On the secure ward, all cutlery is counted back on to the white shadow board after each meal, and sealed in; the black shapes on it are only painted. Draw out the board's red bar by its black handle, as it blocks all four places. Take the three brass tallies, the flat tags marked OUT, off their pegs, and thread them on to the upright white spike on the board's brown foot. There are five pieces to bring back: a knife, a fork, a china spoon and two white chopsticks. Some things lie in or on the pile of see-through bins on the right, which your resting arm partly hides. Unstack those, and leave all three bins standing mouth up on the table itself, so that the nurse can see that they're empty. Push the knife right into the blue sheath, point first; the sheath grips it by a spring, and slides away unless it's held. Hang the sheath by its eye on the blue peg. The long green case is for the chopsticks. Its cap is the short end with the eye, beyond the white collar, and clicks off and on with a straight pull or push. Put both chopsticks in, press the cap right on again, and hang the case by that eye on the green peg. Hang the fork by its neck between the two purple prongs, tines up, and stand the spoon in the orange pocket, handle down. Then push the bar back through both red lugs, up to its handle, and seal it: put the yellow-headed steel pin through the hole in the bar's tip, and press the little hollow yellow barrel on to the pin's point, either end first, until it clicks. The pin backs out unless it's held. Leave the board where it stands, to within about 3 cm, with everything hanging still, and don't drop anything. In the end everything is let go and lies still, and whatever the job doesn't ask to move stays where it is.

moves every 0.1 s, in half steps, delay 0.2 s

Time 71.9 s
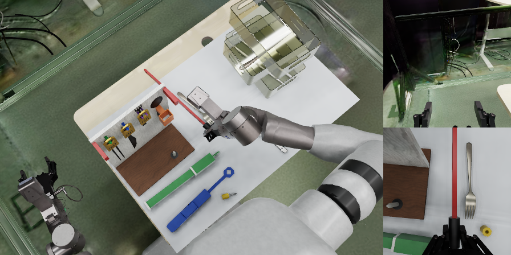C572 R515783343474593526572500570018e608715305 L384772316451528583586502550071e462734196

R489534483e484506509
R495528496
R497530501
R501532498
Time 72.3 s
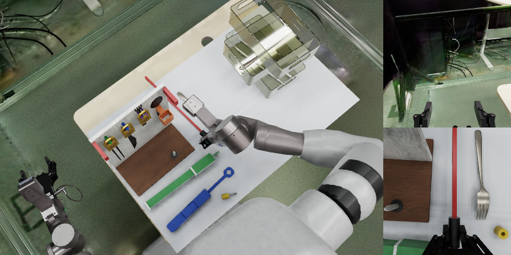C572 R513791340476594525574501568018e605718304 L384772316451528583586502550071e462734196

R499524497
R498520499
R498516499
R498516499
